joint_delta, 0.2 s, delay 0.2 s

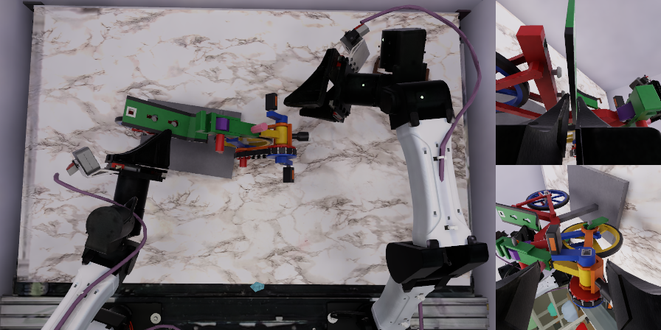R joints 6 131 129 -59 -52 31, 476 -109 206, 22 82 -53, -8 -53 -85, 73. L joints -19 82 34 49 -9 -56, 414 160 209, 99 -17 1, -10 -55 83, 5. Camera 301 0 853, 8 -1 -100, 0 -100 1

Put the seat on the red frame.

R500500500500500500501 L498506497503491492495
